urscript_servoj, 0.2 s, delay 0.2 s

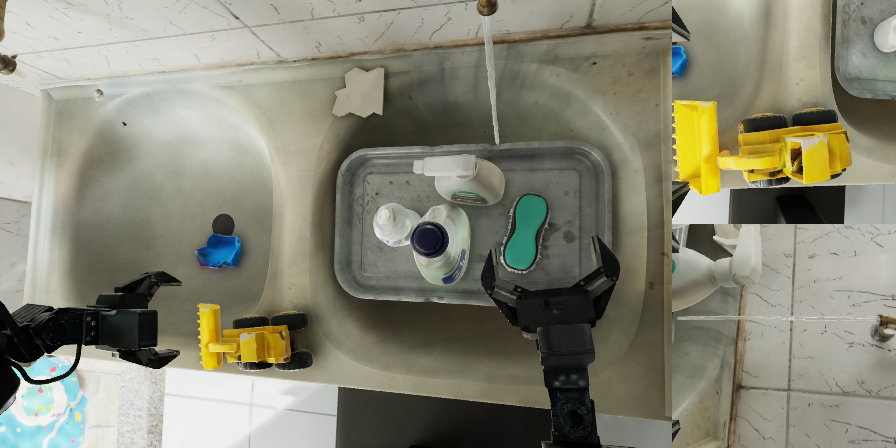R joints 44 -8 -6 -149 -9 28 5, 361 -225 374, 96 15 -24, 15 -99 0, 107. L joints -11 116 -37 -149 41 28 -34, 228 292 353, 2 -29 -96, -100 -4 -1, 96. Camera 307 -202 1077, 9 32 -94, 4 -95 -32
servoj([0.7594, -0.1410, -0.0986, -2.5982, -0.1554, 0.4825, 0.0802]) # right
rq_move(0) # right
servoj([-0.1922, 2.0171, -0.6376, -2.6024, 0.7225, 0.4895, -0.5876]) # left
rq_move(25) # left

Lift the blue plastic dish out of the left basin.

servoj([-0.1098, 1.9651, -0.6019, -2.4397, 0.5970, 0.4090, -0.6892]) # left
rq_move(24) # left
